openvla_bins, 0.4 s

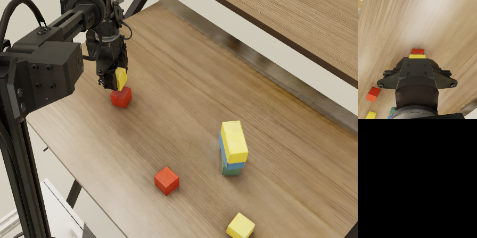R -114 -77 705, -1 61 79, 29 -75 59, 31. Camera 592, 0 -59 -81

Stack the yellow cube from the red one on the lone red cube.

128 128 128 128 128 128 52
